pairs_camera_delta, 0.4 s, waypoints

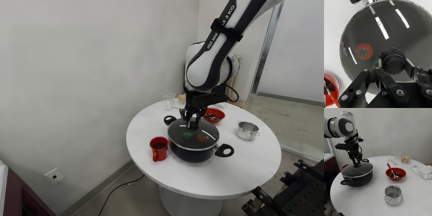R 147 77 581, 6 88 47, -94 21 -27, 45. Camera 501, -7 -88 -47

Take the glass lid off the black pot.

position x=+11 y=-34 z=-10 grip=-41
